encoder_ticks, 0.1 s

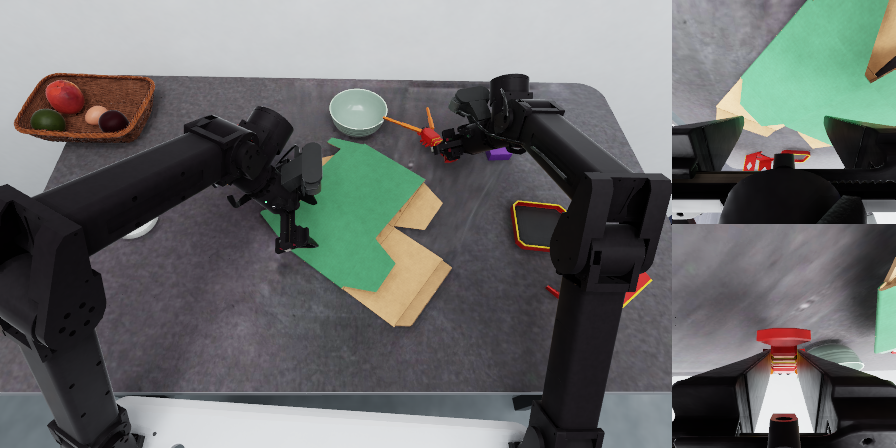R joints 0 133 112 -36 -21 -16, 573 -233 83, 48 38 -79, -44 89 15, 22. L joints -26 111 89 -49 26 54, 352 39 123, 3 -53 -85, 100 7 0, 87. Camera -18 5 717, 53 -1 -85, 2 -100 3
2045,3556,3320,1640,1809,1866,22,1751,3306,3058,1493,2347,2663,87

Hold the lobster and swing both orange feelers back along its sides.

2061,3466,3216,1521,1652,1596,0,1736,3320,3077,1487,2343,2663,88
